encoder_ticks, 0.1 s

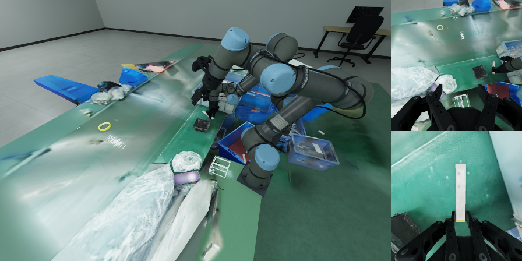R joints -52 -113 -113 -44 91 53, 504 -46 12, 0 0 -100, -26 -97 0, 32. L joints -46 -54 -110 -86 72 41, 374 338 424, 47 -1 -88, -2 -100 0, 88. Camera 28 829 803, 43 -58 -70, -80 -60 0
1459,759,765,1549,3088,2652,32,1521,1430,802,1070,2871,2516,88

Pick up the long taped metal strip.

1459,759,763,1554,3088,2652,22,1521,1430,802,1070,2871,2516,88
